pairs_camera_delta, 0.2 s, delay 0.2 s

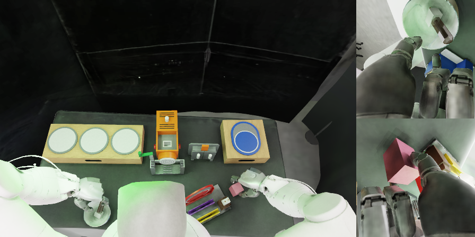R 272 317 1156, -20 52 83, 41 81 -41, 39, tips -50 -71 199, -49 -122 200, -26 -78 97, -6 -80 91, 13 -87 80. L -333 359 1049, -8 67 74, 85 -34 40, 34, tips -47 75 196, -46 117 196, -25 78 97, -4 81 92, 15 85 82. Camera 1220, 2 -48 -88

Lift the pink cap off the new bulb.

R: position x=+1 y=+3 z=+6 rotation rx=+0.0 ry=+0.8 rz=+0.0 grip=-39 thumb thumb_x=+0 thumb_y=+1 thumb_z=+0 index index_x=+0 index_y=+1 index_z=+0 | L: position x=+0 y=+0 z=+0 grip=+3 thumb thumb_x=+0 thumb_y=+0 thumb_z=+0 index index_x=+0 index_y=+0 index_z=+0
